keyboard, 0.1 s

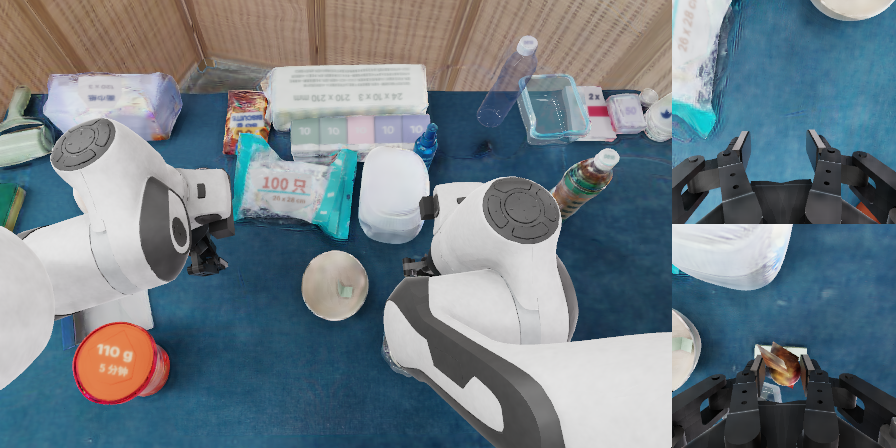R 164 709 194, -2 100 9, 100 1 7, 31. L -190 717 242, 18 98 0, 16 -3 -99, 50. Camera 819, 1 93 37, 100 -1 0

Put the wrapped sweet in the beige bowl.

R> a12 r1 x31 L> a9 f2 w7 j1 x1
